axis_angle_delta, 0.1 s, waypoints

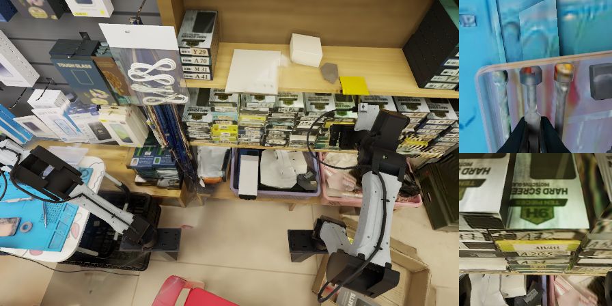R 276 -350 256, 82 -3 -57, -2 -100 1, 98. L 203 751 28, 4 24 -97, 99 -14 1, 10. Camera -187 3 874, 52 2 -86, 1 -100 -1

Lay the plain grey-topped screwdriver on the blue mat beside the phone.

right position: 0.0 0.0 0.0
left rotation: -0.91 0.27 0.32 0.3; gripper: 0.4
